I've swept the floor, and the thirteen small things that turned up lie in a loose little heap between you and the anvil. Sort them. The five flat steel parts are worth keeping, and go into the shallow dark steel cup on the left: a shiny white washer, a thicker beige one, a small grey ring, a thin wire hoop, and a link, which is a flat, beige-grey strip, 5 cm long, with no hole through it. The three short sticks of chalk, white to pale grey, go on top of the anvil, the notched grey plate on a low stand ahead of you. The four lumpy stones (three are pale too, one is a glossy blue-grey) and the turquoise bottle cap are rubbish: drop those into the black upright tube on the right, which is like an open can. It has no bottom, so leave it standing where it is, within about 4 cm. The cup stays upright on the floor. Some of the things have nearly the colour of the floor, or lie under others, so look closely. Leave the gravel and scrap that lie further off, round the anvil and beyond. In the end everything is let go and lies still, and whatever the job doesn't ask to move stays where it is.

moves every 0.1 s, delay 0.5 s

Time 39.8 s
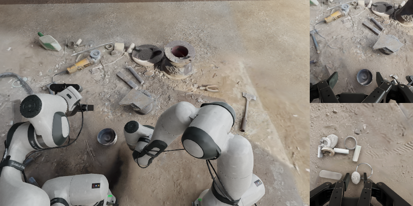C557 R458791344498600498545499411037e533639316 L402694369503586551600499496089e415648217

hold
R500499500500500500463
R500498500500500500463
R500499500500500500467
R500500500500500500477
R500500500500500500478
R500500500500500500478
R500500500500500500478
R500490500
R500481500
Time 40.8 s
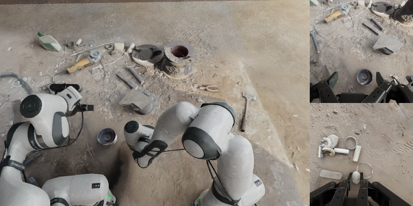C557 R458791344497600498545499411021e534638315 L402694369503586551600499496089e415648217

R505463500
R510453500
R533455503
R553464505
R568482507
R568492507
R567497506
R568497508
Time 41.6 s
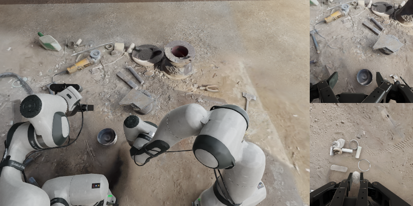C557 R461775345497600498545500411021e541631305 L402694369503586551600499496089e415648217

R568495508
R568496508
R568496509
R568496509
R568496508
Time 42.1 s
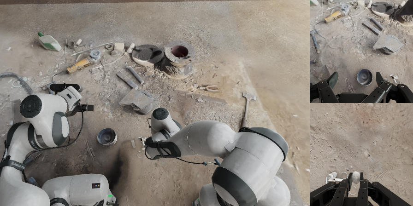C557 R496767349498600498545499411021e550622282 L402694369503586551600499496089e415648217

R568496508
R569496509
R569496509
R569499509
R568502509
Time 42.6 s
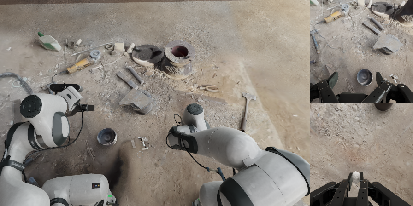C557 R532765354497600498545499411021e555621270 L402694369503586551600499496089e415648217

R557512509
R547518508
R527519506
R518514504
R506506502
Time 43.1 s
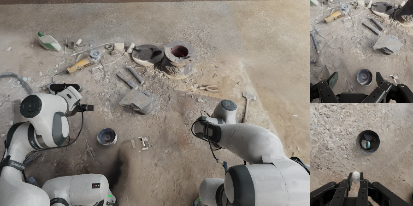C557 R569764358497600498545500411021e560621270 L402694369503586551600499496089e415648217

R502501501
hold
hold
hold
hold
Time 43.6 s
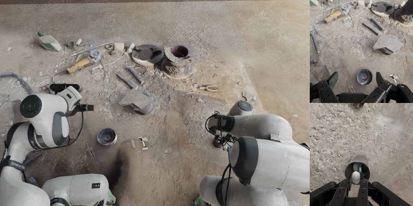C557 R586771360497600498545499411021e566621283 L402694369503586551600499496089e415648217

R500500500499499500514 L506509497496500500500
R500500500499500500513 L512518494492500501500
R501500501500500500513 L525533491489500501500
R501501500500500500505 L532543488488499501500
R497497499 L537551485486499501500
R493492498 L537551485486499501500
R484483497500495500500 L538550486485500501460
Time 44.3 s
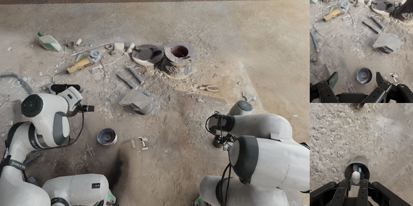C557 R587772361497600497546499411021e566621284 L402695368503587549600499496089e415647217

R479477495500491500500 L538550486485500501460
R473474494501481500500 L538550487486499501463
R471473493501472501500 L538551487487499501473
R471476493500466501500 L538551487490500501483
R475478494500463502500 L538551487491500501493
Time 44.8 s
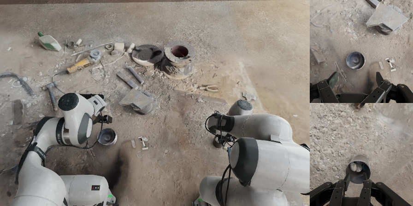C557 R585769361497600497547499412034e565621281 L420721360500597524600501496087e414639226

R482484496501464502500 L538551487496499500500
R486486496501465502500 L538551487
R490491496501470501500 L536551487
R492494498500475501500 L535551486
R498498499500487500500 L530545491
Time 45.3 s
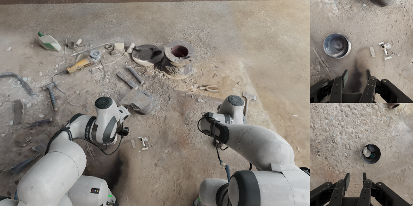C557 R571757358498600497583500444034e561621264 L439748352498600500600502496047e415625250

L523539494
L513525498
L510517498
L504506500
L501501500
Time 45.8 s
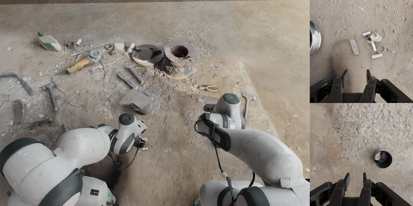C557 R565751357498600497600502496034e564622257 L458774344498600497600502497047e421620278

hold
hold
hold
L500503500
L501506499
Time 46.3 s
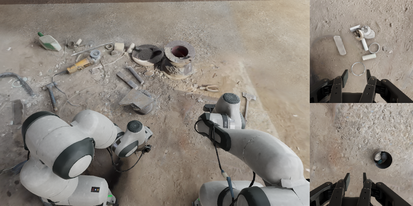C557 R565751357498600497600502497034e564622257 L464785342498600498600502497047e424622298

L501506499
L502507500
L501506501
L502506500
L501507500
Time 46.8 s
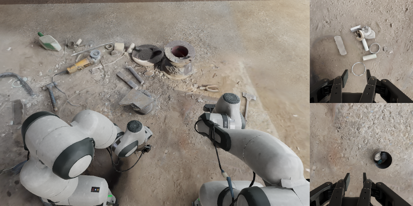C557 R565751357498600497600502497034e564622257 L464785342497600498600502497047e424622298

L501507500
L501506500
L502505501
L501503501
L501504500
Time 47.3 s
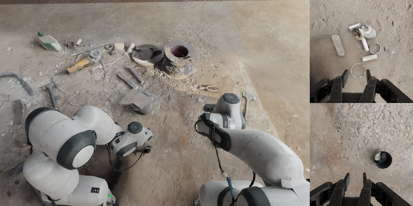C557 R565751357498600497600502497034e564622257 L464788341498600498600502497047e424624303

L501504500
L501503501
L501503500
L501503500
L501503500
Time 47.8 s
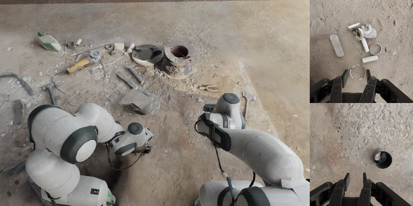C557 R565751357498600497600502497034e564622257 L464790342497600498600502497047e424625307

L501503500
L501503500
L501503500
L501503500
L501503500
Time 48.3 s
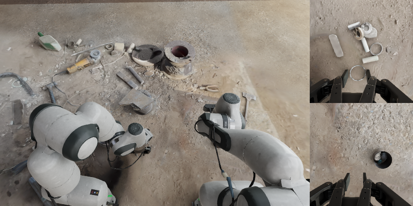C557 R565751357498600497600502497034e564622257 L464791342498600498600502497047e424626308

L500500500
hold
hold
hold
L500499500500500500460
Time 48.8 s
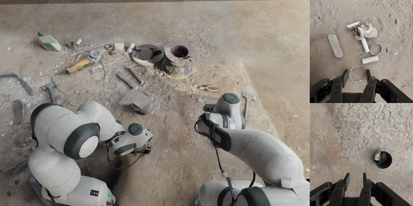C557 R565751357498600497600502497034e564622257 L464792342497600498600502496047e425626309

L500498500500500500460
L500499500500500500460
L500500499500500500461
L500500500500500500461
L500500500500500500461
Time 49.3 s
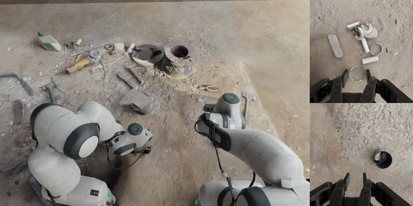C557 R565751357498600497600502497034e564622257 L464792342498600498600502497046e424626309

L500491500
L500481500
L495463502
L492452502
L474450511e497490413
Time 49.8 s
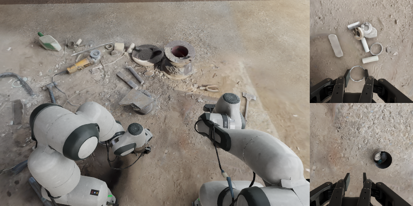C557 R565751357498600497600502497034e564622257 L464791341498600498600502497039e424625307

L457452519e489496426
L441473527
L438495530
L437502533
L439498534
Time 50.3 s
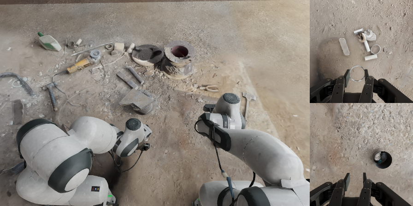C557 R565751357498600497600502497034e564622257 L461778344497600499600503497039e424621289

L442506531
L444518529499501501490
L463535521
L481543514
L497535505
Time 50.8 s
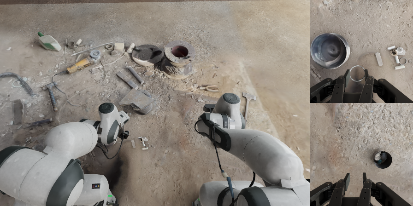C557 R565751357498600497600502497034e564622257 L431767358498600498600502497039e419620277

L497522503
L498507502
L500502501
hold
hold
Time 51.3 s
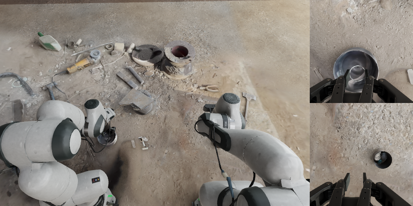C557 R565751357498600497600502497034e564622257 L412781368498600497600502496039e411622300

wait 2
L501500501500500500514
L501500501500500500513
L500500500500500500513
L500500499500500500507
L500490499
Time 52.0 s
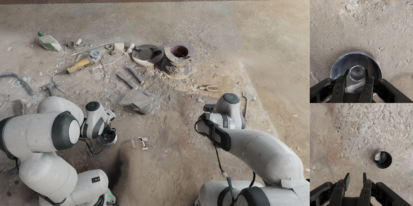C557 R565751357498600497600502497034e564622257 L411784369497600498600503496039e408624306

L500479500
L515465496500497500500
L530459492500494500500
L552476489500492500475
L559493488500491500475
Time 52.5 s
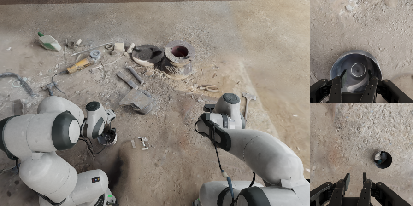C557 R565751357498600497600502497034e564622257 L411784369497600498600503496052e409623304

L561512488500490500479
L558515491500490500489
L545519494500491500500
L535522496500491500500
L518519498501493500500
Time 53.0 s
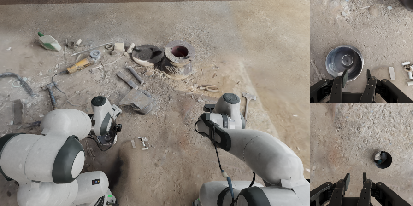C557 R565751357498600497600502497034e564622257 L426770367497600498600503506043e417620288

L511514499501495500500
L503505501
hold
hold
hold
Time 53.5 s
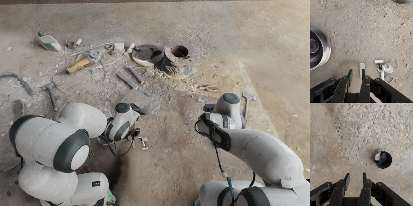C557 R565751357498600497600502497034e564622257 L450779362497600497597503523026e419622299

hold
L500502499
L500505499
L500507499
L500508501
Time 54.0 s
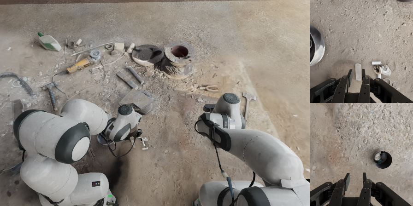C557 R565751357498600497600502497034e564622257 L452782362497600498597503526026e418623304

L500507501
L500507501
L501507500
L501507501
L501507501
L501507501
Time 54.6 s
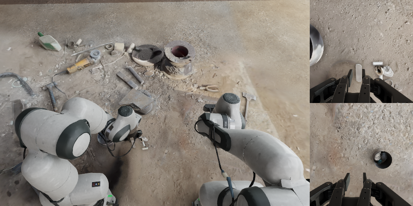C557 R565751357498600497600502497034e564622257 L451784362497600498597503526026e418624307

L500508501
L501507501
L501505501
L501504501
L500503501
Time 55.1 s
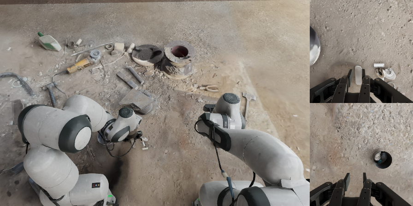C557 R565751357498600497600502497034e564622257 L451788362497600498597503526026e417626311

L501503501
L501502501
L501502501
L501502500
L501502500
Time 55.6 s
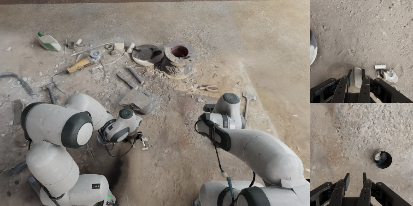C557 R565751357498600497600502497034e564622257 L451790362497600498597504526026e417627314

L501502501
L501502501
L501502501
L500500500
hold
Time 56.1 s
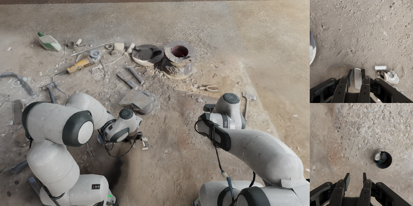C557 R565751357498600497600502497034e564622257 L451791362497600498597503526026e417628316

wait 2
L500500500500500500473
L500501500500500500473
L500501500500500500476
L500501500500500500483
L500501500500500500483
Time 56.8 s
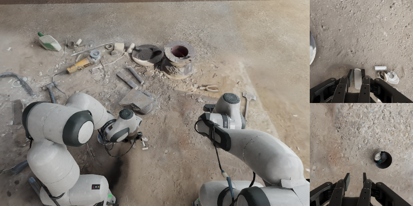C557 R565751357498600497600502497034e564622257 L451791362497600498596504526026e417628316

L500501500500500500483
L500492500
L500483500
L496464501
L493451500
L472451502
L455457505
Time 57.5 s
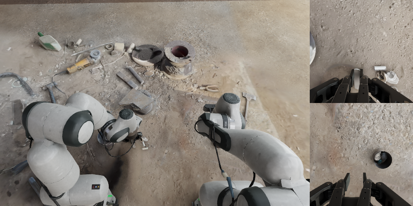C557 R565751357498600497600502497034e564622257 L452791362497600498597503526017e418627313

L438476511
L435490513
L437509512
L439518512499501500490
L462532509
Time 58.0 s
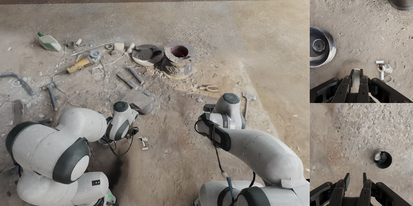C557 R565751357498600497600502497034e564622257 L444772363497600499596504526017e420621291

L480539507
L497532504
L498520503
L498505504
L500500502
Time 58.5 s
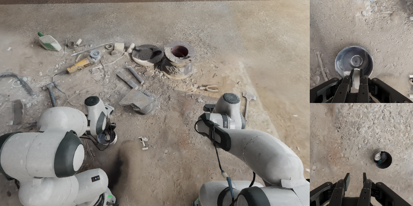C557 R565751357498600497600502497034e564622257 L412773368497600497597503526017e415620291

L501499502
L500499501
L500499502
L500499501
hold
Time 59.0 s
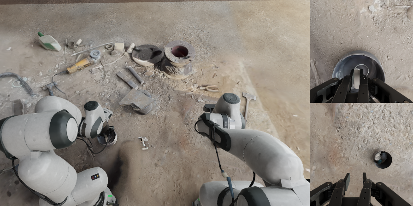C557 R565751357498600497600502497034e564622257 L409785369497600497597503525017e406624307

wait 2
L500499500500500501514
L500499500500500500513
L500499500500500500513
L499500499500500500505
L500488499
L501475500
L520462494
L541461486
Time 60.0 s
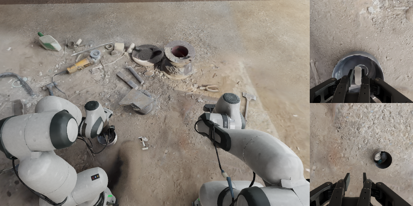C557 R565751357498600497600502497034e564622257 L409784370497600497597504526024e407624306

L562479480500502499521
L566496479500502499521
L567509480499501499517
L568507482500500499508
L568507482500501500500
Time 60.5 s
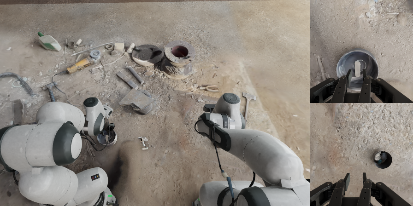C557 R565751357498600497600502497034e564622257 L414774368496600498597504526030e414621295

L567510481
L556518485
L544523490500501499500
L526523495
L515518499
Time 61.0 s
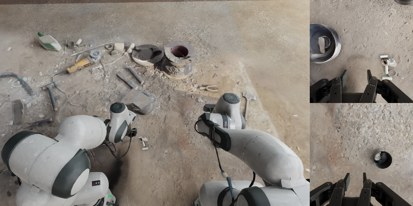C557 R565751357498600497600502497034e564622257 L448772357496600497597504522051e423620286

L505508501
L503502500
L502499500
hold
hold
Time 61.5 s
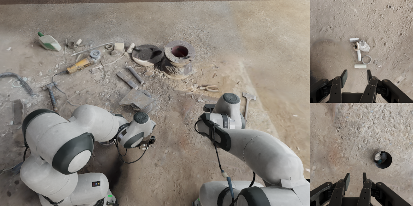C557 R565751357498600497600502497034e564622257 L471781350497600497598504520051e423623301

hold
L501503500
L501506500
L501506501
L501507501
L500506502
L501506500
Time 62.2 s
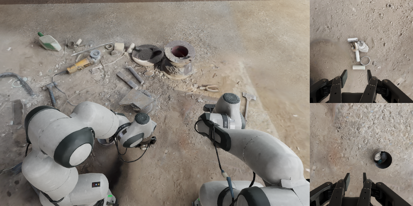C557 R565751357498600497600502497034e564622257 L472782350497600497598504521051e422624305

L501506501
L501507501
L502506501
L502507501
L500507501
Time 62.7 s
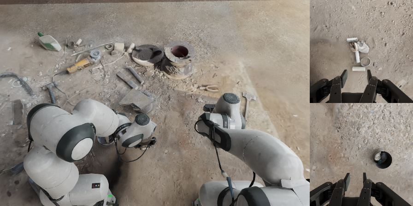C557 R565751357498600497600502497034e564622257 L471785350496600498598504521051e422625308

L501506500
L501506500
L501506501
L501506500
L501505501
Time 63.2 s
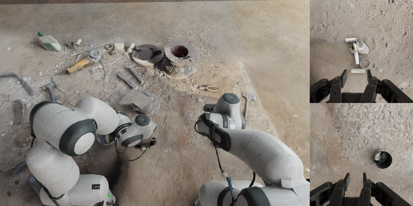C557 R565751357498600497600502497034e564622257 L472787350496600497598504521051e422627312

L500504502
L501503501500500500460
L502502500500500499460
L501501501500500500460
L500501500500500500463
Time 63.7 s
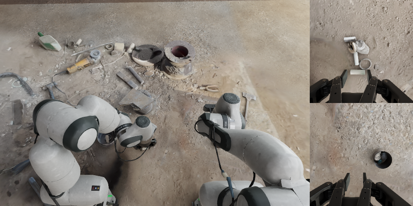C557 R565751357498600497600502497034e564622257 L472790350497600497598504521051e422628315

L500501500500500500465
L500501500500500500465
L500501500500500500465
L500492500
L500484500
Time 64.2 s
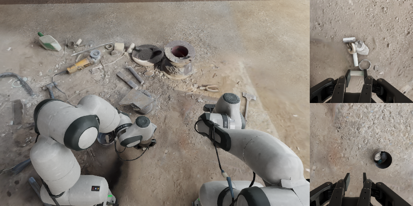C557 R565751357498600497600502497034e564622257 L472791350497600498598504521034e422629316

L498466505500499500490
L497455508500498500490
L496451524500495499490
L496452537501493499490
L497459551500491498490
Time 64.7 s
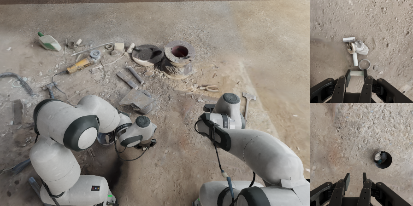C557 R565751357498600497600502497034e564622257 L472789350497600497598503521034e423628313

L495466555500490498490
L495471558500489498490
L496473558501489498490
L497479561501489498490
L496485562501488498490
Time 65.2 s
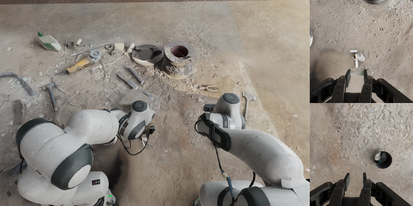C557 R565751357498600497600502497034e564622257 L471767364499600500595501530034e424621292

L496494561500489498490
L496498559501490498490
L499505548501490499490
L500510540501491499490
L500517525500495499490
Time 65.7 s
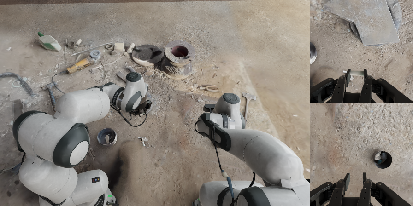C557 R565751357498600497600502497034e564622257 L468752395503600503587496550034e418624304

L499521516500497499490
L501518505
L502512502
L501503500
hold
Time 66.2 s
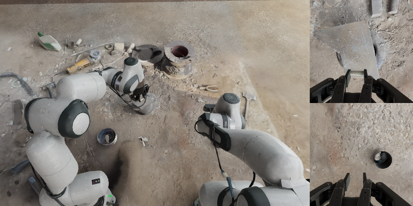C557 R565751357498600497600502497034e564622257 L467753419506600505576493564034e412632323

hold
hold
L501500501501500500514
L501500501501500500513
L500500499500500500513
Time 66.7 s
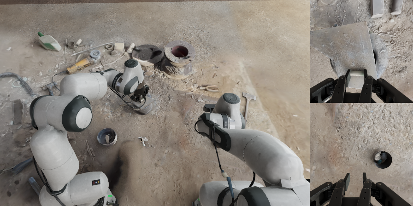C557 R565751357498600497600502497034e564622257 L466761423506600505575492566034e412637329

L500500499500500500506
L500488499
L500477498
L503470476499499501500
L507473454
L510490436498498501500
